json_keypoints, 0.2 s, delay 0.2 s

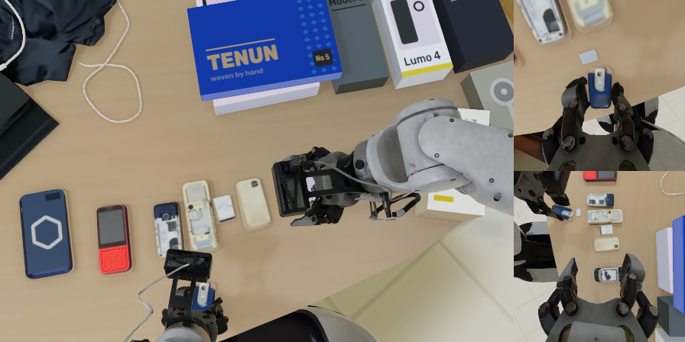R 367 -64 138, 0 68 -73, 100 0 0, 81. L 233 107 15, 37 -10 -92, -27 -96 0, 40. Camera 230 12 910, 23 -4 -97, -17 -99 0
{"right": {"points": [366.8, -145.9, 226.0, 316.7, -63.8, 138.2, 417.9, -64.2, 138.4]}, "left": {"points": [189.2, 118.7, 125.9, 225.3, 77.7, 14.8, 241.4, 135.7, 15.0]}}

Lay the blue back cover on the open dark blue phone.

{"right": {"points": [366.7, -145.8, 226.2, 316.0, -63.7, 138.4, 418.6, -64.3, 138.6]}, "left": {"points": [231.1, 128.0, 161.0, 272.2, 95.9, 50.7, 281.4, 139.1, 50.4]}}
